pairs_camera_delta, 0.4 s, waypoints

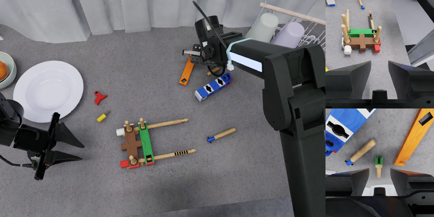R 154 -170 831, 9 -11 99, -98 -17 7, 41. L -214 110 623, 76 36 54, 1 82 -57, 32. Camera 756, 1 -38 -92

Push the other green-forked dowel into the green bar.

R: position x=+8 y=-6 z=+51 rotation rx=+1.2 ry=+0.2 rz=+0.3 grip=+1 | L: position x=+0 y=+0 z=+0 rotation rx=+0.0 ry=-0.1 rz=+0.0 grip=+1
